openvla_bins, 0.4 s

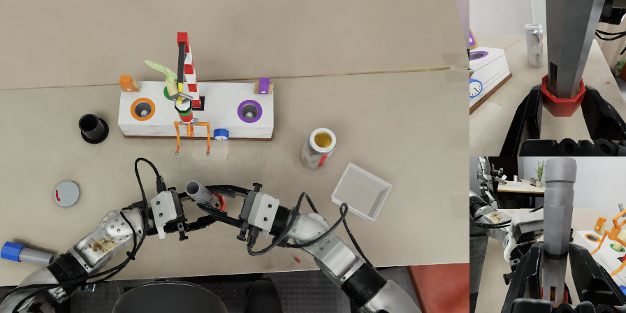R -43 67 773, -95 -31 11, 32 -92 21, 25. L -32 85 855, 96 -22 18, 27 92 -30, 36. Camera 924, 0 -29 -96

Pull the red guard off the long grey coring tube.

127 127 121 132 123 129 0 127 131 135 125 123 130 0
